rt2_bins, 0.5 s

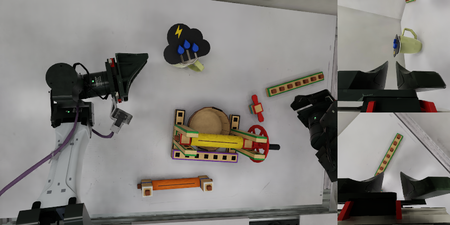R 461 -330 97, 59 -47 -65, -66 -75 -6, 53. L 543 185 149, 22 -97 -5, -17 1 -99, 22. Camera 449 208 702, -5 -17 -98, 4 -99 16

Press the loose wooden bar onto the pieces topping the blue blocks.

0 156 128 122 131 132 82 99 125 119 134 127 107 124 190
